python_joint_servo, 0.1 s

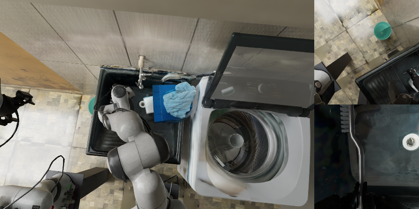R joints 16 39 11 -115 4 157 23, 533 14 468, 0 16 -99, -5 -99 -16, 7. L joints -2 -33 2 -126 1 93 -58, 370 303 946, 0 0 -100, 85 -53 0, 88. Camera 282 -260 1749, 22 2 -98, 11 -99 0
right.servo_j([0.287, 0.688, 0.195, -2.006, 0.078, 2.747, 0.401])
right.gripper.move(0.007)
left.servo_j([-0.027, -0.582, 0.040, -2.200, 0.018, 1.616, -1.017])
left.gripper.move(0.088)

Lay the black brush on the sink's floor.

right.servo_j([0.308, 0.822, 0.179, -1.927, 0.080, 2.820, 0.419])
right.gripper.move(0.000)
